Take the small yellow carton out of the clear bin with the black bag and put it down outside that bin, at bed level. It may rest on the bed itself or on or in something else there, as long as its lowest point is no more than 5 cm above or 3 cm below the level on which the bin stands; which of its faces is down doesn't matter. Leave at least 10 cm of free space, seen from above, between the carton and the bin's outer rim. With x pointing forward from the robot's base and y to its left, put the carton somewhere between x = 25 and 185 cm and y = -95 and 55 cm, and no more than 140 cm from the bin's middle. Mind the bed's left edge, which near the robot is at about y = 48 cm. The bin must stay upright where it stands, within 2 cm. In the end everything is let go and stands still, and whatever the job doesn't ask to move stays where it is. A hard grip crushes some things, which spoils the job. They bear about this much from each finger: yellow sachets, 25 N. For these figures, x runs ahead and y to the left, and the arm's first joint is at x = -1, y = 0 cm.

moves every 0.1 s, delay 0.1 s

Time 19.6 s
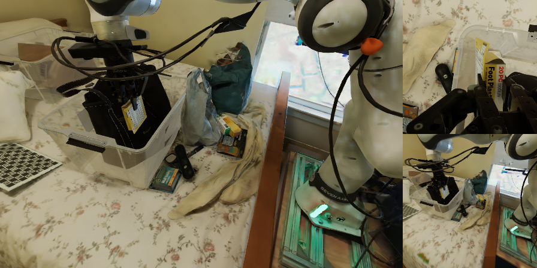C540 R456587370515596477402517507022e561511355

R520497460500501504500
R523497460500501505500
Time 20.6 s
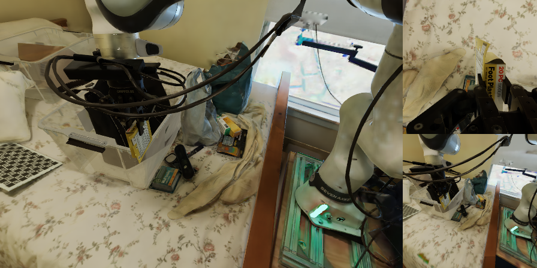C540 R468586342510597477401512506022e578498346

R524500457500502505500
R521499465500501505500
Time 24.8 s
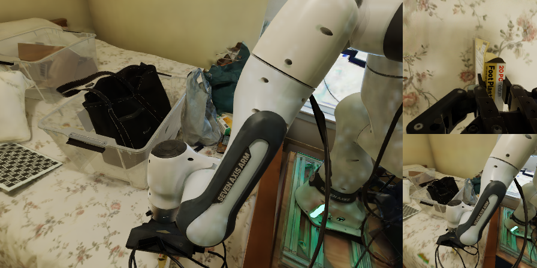C540 R489658301497598480400499507022e565508332

R497505501
R497504501
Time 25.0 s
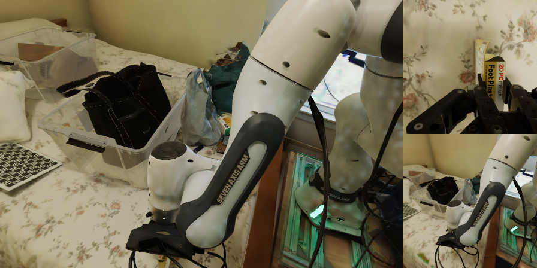C540 R489658301497598480400499507022e564509332

R497503501
R496502501
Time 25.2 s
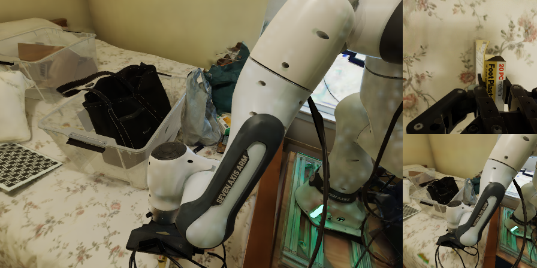C540 R489659301497598480400498507022e564509332

R497502501
R499501501
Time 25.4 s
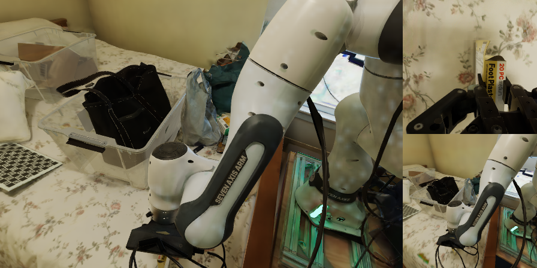C540 R488659301496598479400497507022e564509332

hold
hold
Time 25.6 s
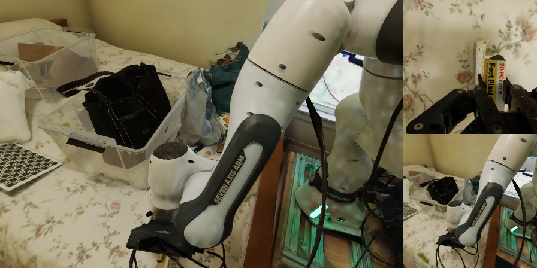C540 R488659301496598479400497507022e563509333

hold
hold
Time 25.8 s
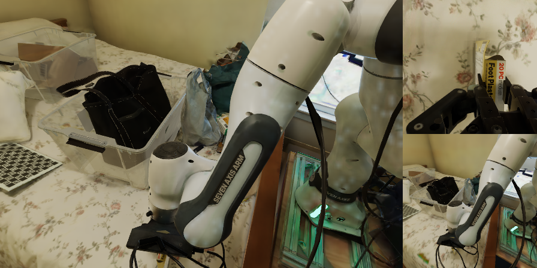C540 R488659301495598479400497507022e563509333

R501500500500500500531
R501500500501500500531
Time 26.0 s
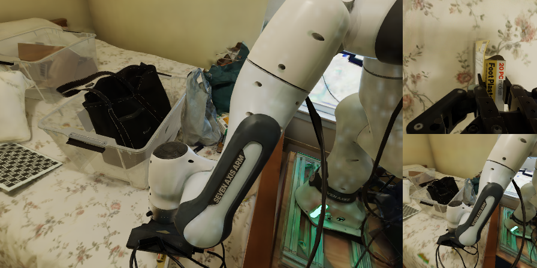C540 R488659301495598479400497507023e563509333

R501500500501500500528
R501500500501500500518
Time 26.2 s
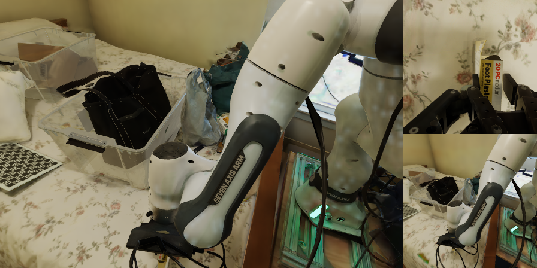C540 R488659301495598479400497507043e563509333

R501500500501500500508
hold
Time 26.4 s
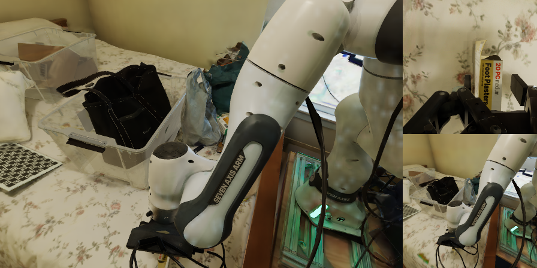C540 R488659301495598479400497507052e563509333

hold
hold
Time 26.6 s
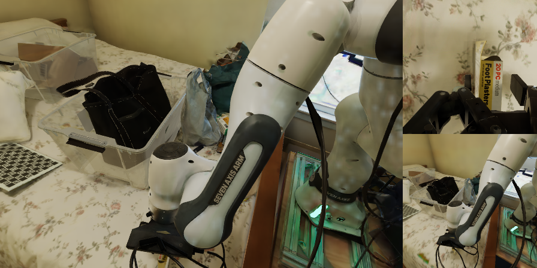C540 R488659301495598479400497507052e563509332

hold
R500500502
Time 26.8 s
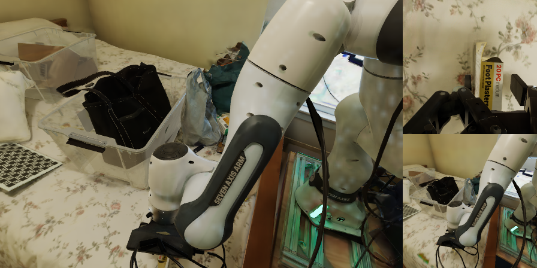C540 R488659300495598479400497507052e563509332

R500500502
hold
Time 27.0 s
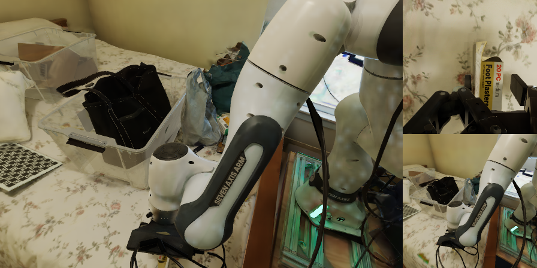C540 R488659301495598479400497507052e563509332

R502477506
R503454510
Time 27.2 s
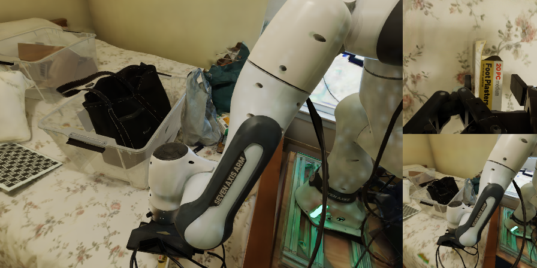C540 R488659301495598480400497507052e564509332

R506432514
R511417515
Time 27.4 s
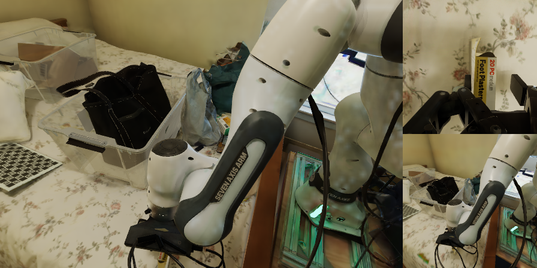C540 R486655302494598480400496507052e566507333

R515411516
R518411516
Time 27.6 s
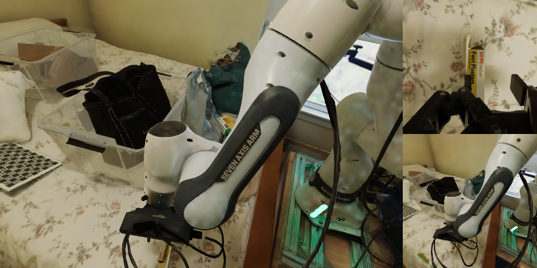C540 R485644304494598480400495507052e573502334

R519437512
R518463508
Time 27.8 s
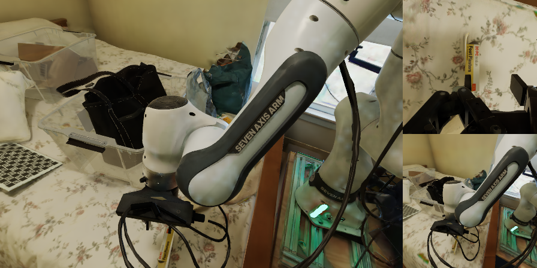C540 R486628307493598480400495508052e583496336

R516486504
R513498502
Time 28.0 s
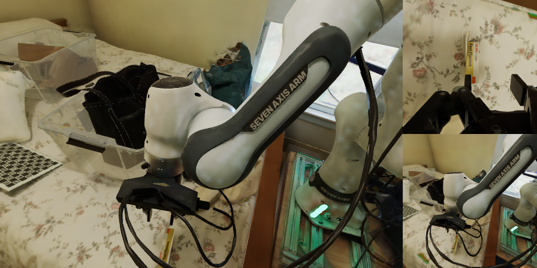C540 R487625307493598480400494508052e587494337

R510501502
R506498501
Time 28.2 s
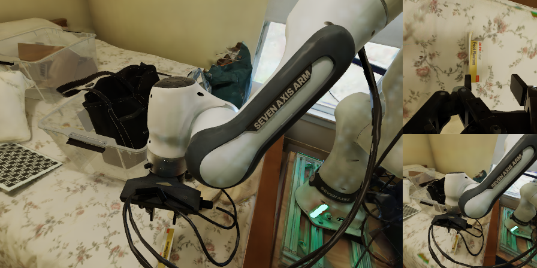C540 R489626308495598480400496507052e587494337

R503496501
R501495501
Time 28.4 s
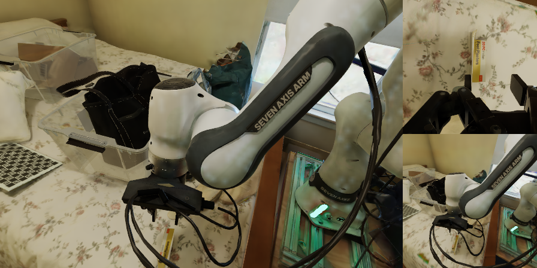C540 R490626308495598480400497507052e588494337

R500496501
R500497501
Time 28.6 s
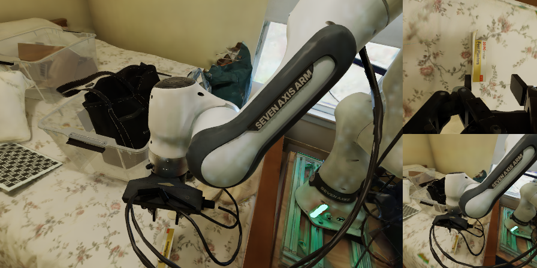C540 R490625308495598480400497507052e588494337

hold
hold
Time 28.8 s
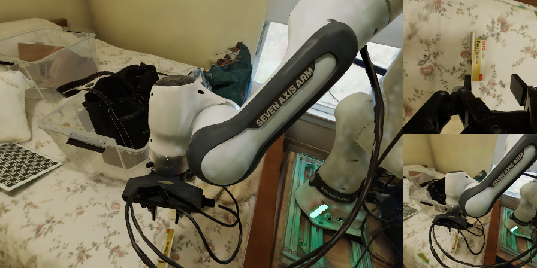C540 R490625308495598480400497507052e588493337

hold
hold
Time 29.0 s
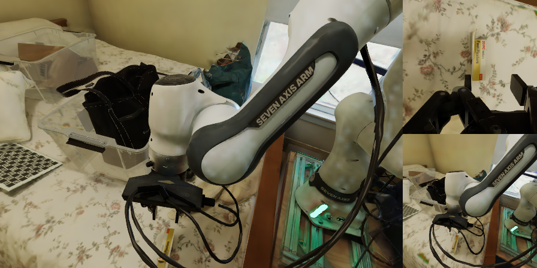C540 R490625308495598480400497507052e589493337

hold
hold
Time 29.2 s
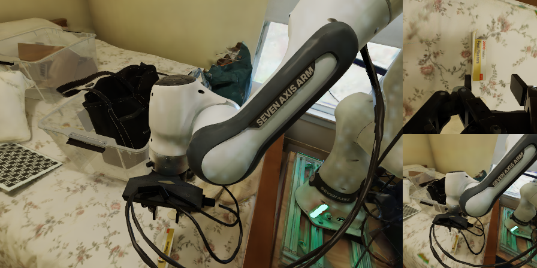C540 R490625308495598480400497507052e589493337

hold
hold
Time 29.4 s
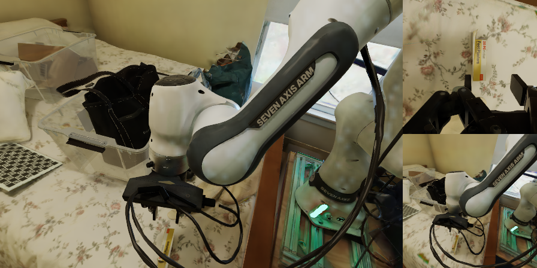C540 R490625308495598480400497507052e589493337

hold
hold
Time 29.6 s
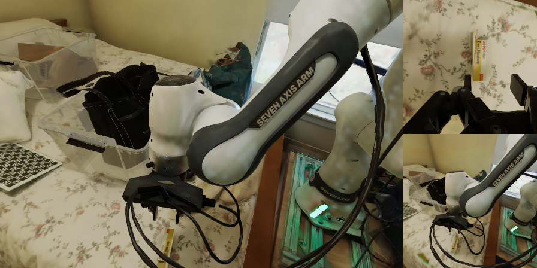C540 R490625308495598480400497507052e589493337

hold
hold
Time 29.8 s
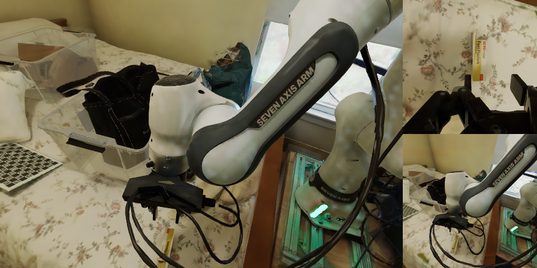C540 R490625308495598480400497507052e589493337

hold
hold
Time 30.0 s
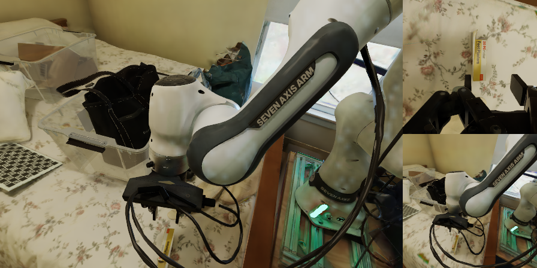C540 R490625308495598480400497507052e589493337

done
